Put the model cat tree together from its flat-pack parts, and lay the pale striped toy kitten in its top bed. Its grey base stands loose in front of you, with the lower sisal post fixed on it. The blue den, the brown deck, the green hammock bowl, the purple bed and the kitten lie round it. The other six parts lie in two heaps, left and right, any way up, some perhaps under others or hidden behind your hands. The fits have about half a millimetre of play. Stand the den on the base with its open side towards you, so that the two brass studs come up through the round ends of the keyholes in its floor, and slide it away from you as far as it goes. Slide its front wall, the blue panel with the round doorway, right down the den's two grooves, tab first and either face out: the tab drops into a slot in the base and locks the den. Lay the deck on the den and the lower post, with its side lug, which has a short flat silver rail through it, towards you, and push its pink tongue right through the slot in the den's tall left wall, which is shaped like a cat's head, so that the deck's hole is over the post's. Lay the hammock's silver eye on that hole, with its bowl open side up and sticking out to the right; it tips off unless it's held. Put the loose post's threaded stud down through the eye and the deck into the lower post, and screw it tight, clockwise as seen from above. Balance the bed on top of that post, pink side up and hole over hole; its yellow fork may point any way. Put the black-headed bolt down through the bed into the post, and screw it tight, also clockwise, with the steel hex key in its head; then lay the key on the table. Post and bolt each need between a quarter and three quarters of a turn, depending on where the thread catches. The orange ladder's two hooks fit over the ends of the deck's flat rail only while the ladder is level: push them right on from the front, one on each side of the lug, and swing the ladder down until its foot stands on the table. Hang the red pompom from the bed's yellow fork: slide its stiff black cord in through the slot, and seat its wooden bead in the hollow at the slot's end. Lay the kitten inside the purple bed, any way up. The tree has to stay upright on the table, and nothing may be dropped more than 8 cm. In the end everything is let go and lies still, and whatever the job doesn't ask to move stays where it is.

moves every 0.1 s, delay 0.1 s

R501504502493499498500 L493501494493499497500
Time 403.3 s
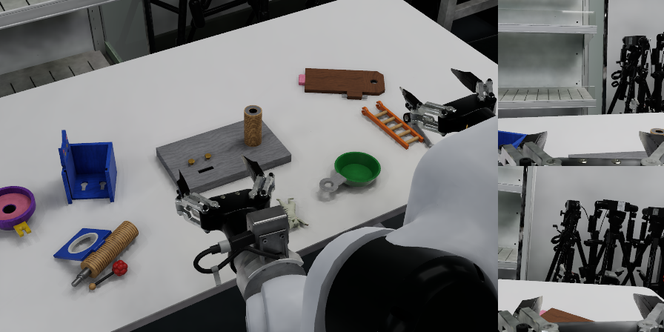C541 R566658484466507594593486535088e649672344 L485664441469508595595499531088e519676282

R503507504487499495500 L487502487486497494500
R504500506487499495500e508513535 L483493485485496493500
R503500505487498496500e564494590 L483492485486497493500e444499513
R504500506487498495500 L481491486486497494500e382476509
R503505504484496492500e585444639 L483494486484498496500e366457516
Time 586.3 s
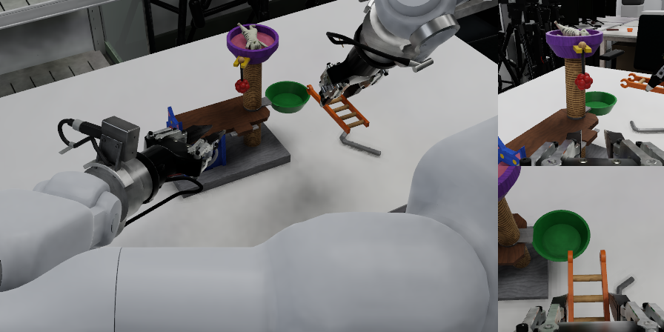C541 R527670479478585548590498544038e624569460 L488668460555526579582501443021e438597324

R456507459 L489521491498507501500
R459516462499499500490e448529510 L489521492498507502500
R461522465e451540509 L490521492498507502500
R471525479 L491519492498506501500
R477519495 L492517493498505501500
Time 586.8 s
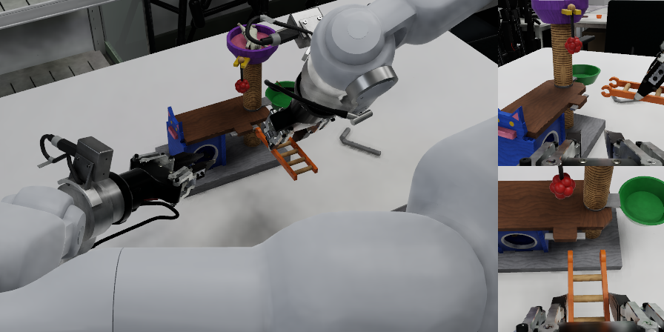C541 R508679461477586546589499546038e603580465 L485677455564530571574501433022e438600327

R487511507 L494512496499503501500
R493507507e498516503 L495509498499502500500
R497503505e502513503 L498506498
R499502502 L498503500
hold
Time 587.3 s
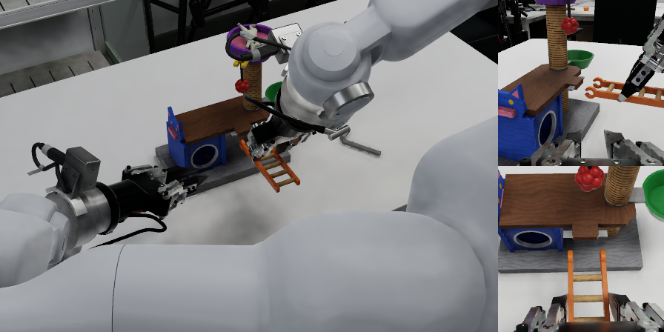C541 R504682463477586546589499545038e598585465 L483680454567531568571500430021e438601329

hold
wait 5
R499499502500499499490
R497499505
R496498507
R497498505
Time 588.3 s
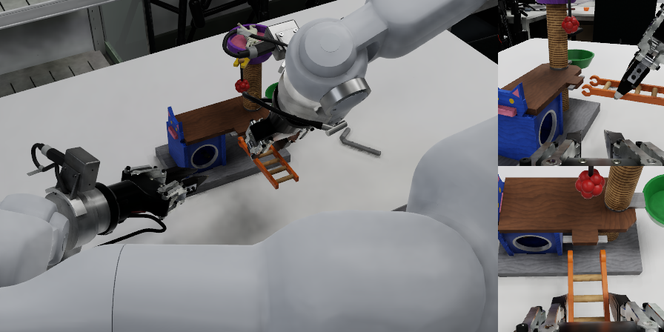C541 R503681465478586546589498546038e598586465 L483681454567531568571500430022e438601330

R498498502e503506501
Re502506502
hold
hold
hold
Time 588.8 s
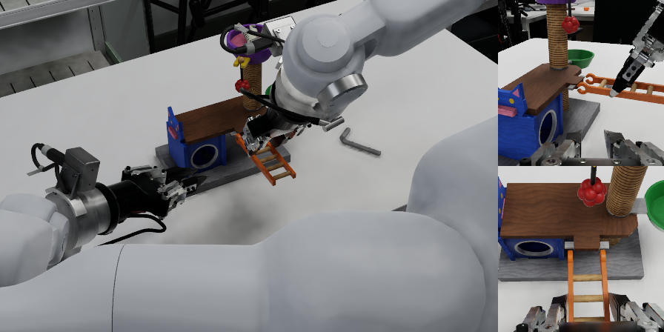C541 R503681466478586546589498546038e599587466 L483681454567531568571500430022e438601330

R501501500
R501501500499501501490
hold
hold
R499501498
R499501498
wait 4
R499500500
R497499501
R497500501
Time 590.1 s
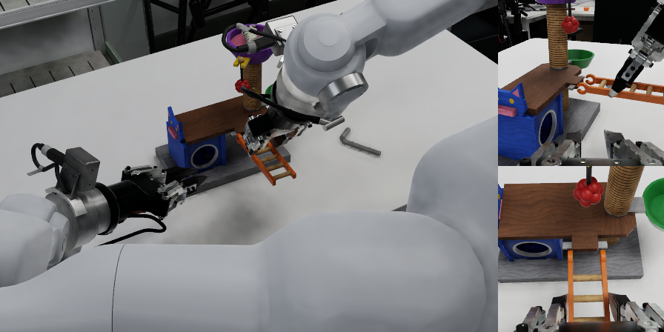C541 R503681466477586546589500545038e599587466 L483681454567531568571500430022e438601330

R498500501
R500500501
R500500502
R500500502
R501500503
R500499503
R500499503
R499499503
R498499503
R499500504e501506501
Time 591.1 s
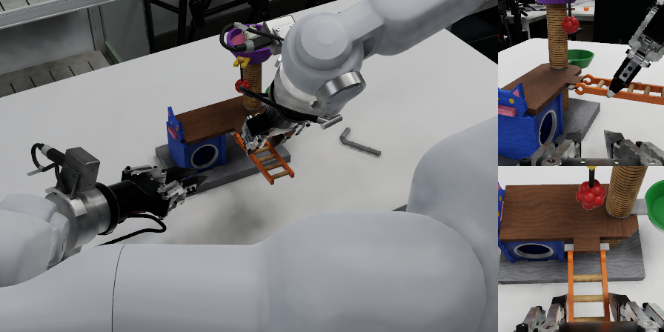C541 R502681467477586546589500545038e599588466 L483681454567531568571500430022e438601330

R499500503e501506501
R499500503
R499499502
R499499502
R499499502
R499499502
R499499502
R499499502
R499499502
R499500502
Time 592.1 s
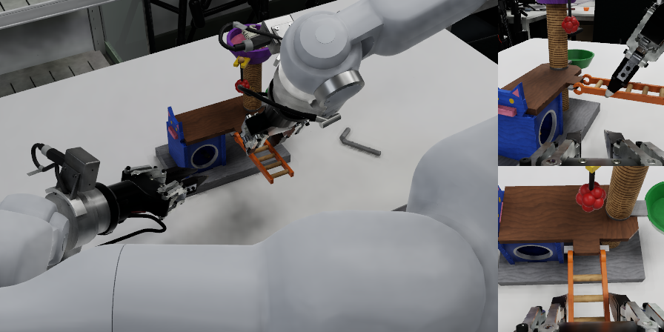C541 R502681467478586546589499545038e599589466 L483681454567531568571500430022e438601330

hold
hold
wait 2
R500500501
R499500503
R498500504
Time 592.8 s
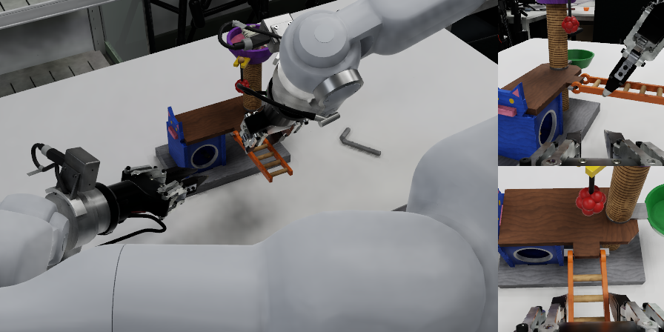C541 R501681468477586546589499545038e599589466 L483681454567531568571500430022e438601330

R498500504
R499501503503500501490
R500502501506500502490
R500503500509500504490
R500504500510500505490
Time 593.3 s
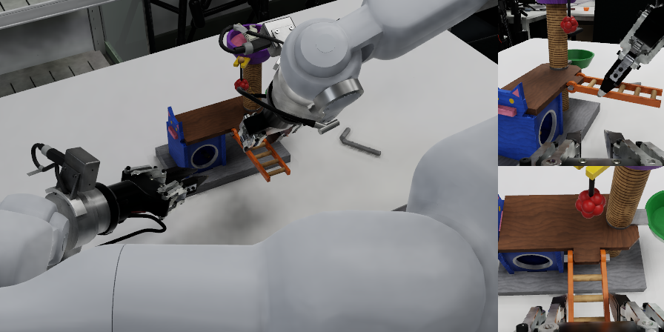C541 R501682469475582552589499545038e597589466 L483681454567531568571500430022e438601330

R500505501513499506490
R500506501516499507490
R499506502517500508490e472498493
R499506502517500508490e468501491
R499506503511499504507
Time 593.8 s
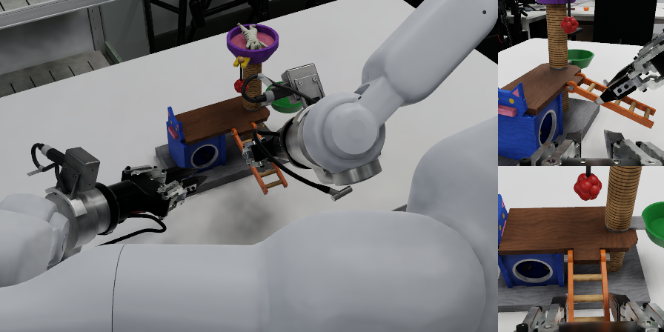C541 R500684470465560572589499545038e589591464 L483681454567531568571500430022e438601330

R499506503503500501500
R498506503
R498506504
R498505504
R498504503e504509502
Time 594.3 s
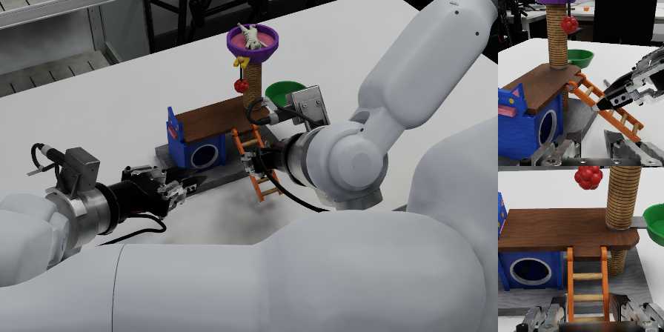C541 R500686472464558573589499545039e586593463 L483681454567531568571500430022e438601330

R499503503e504509502
R499502502
R499501502500500500515
R500500501500500500515
R501500501500500500512
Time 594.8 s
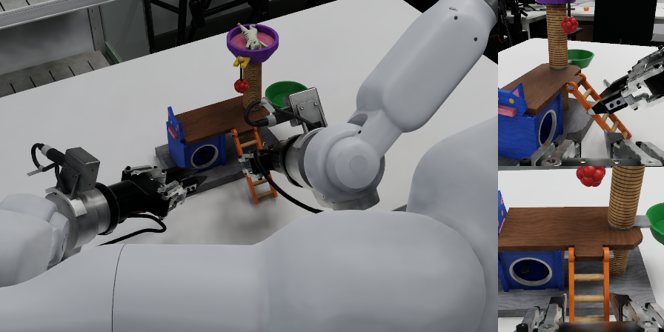C541 R499687472464558573589499545050e586595464 L483681454567531568571500430022e438601330

hold
hold
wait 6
R503496495
R505493491
R509483479
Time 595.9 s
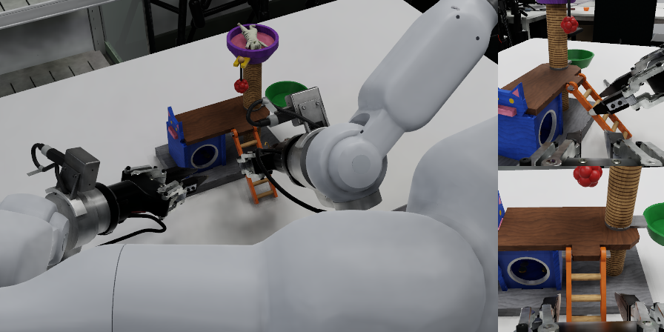C541 R501686471464558573589498545053e586594464 L483681454567531568571500430022e438601330

R513475469
R506482476
R500494490e500502500
Re501505501
hold
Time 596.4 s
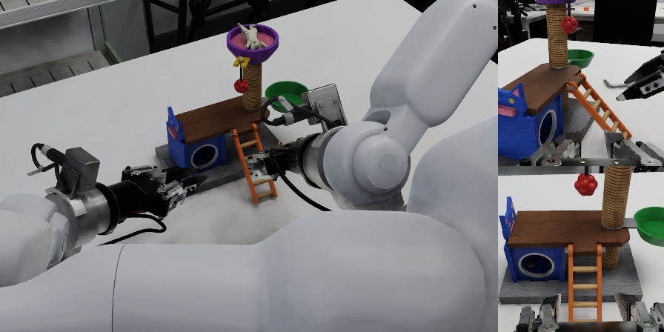C541 R504680464464558573589499545053e586591463 L483681454567531568571500430022e438601330

hold
hold
hold
hold
hold
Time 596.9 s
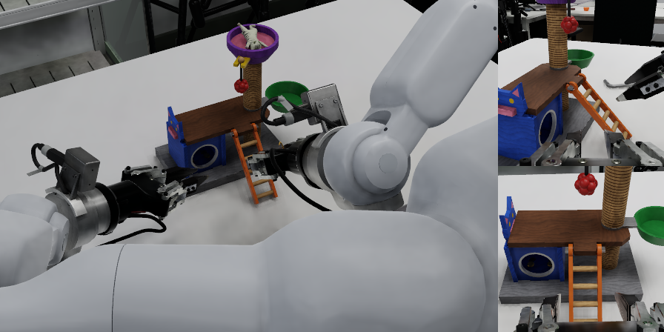C541 R504680464464558573589499545053e586591463 L483681454567531568571500430022e438601330

hold
hold
hold
hold
hold
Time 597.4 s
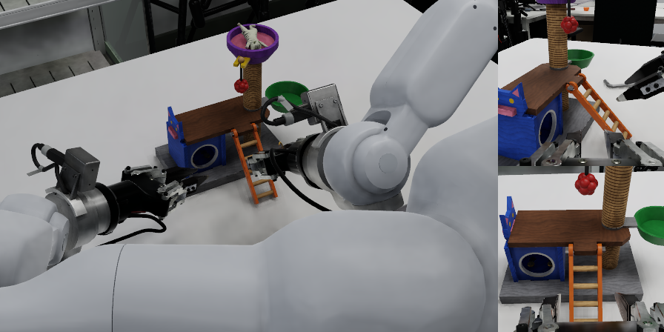C541 R504680463464558573589499545053e586591463 L483681454567531568571500430022e438601330

hold
hold
hold
hold
hold
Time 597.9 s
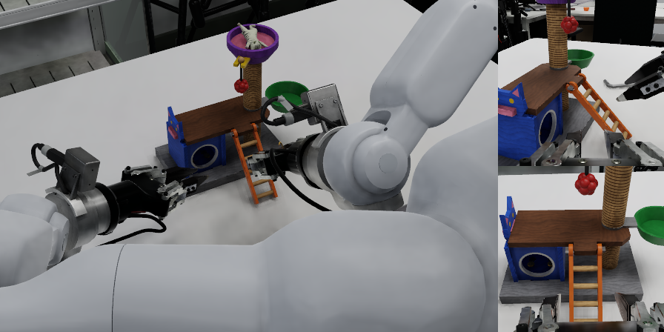C541 R504680463464558573589499545053e586591463 L483681454567531568571500430022e438601330

done
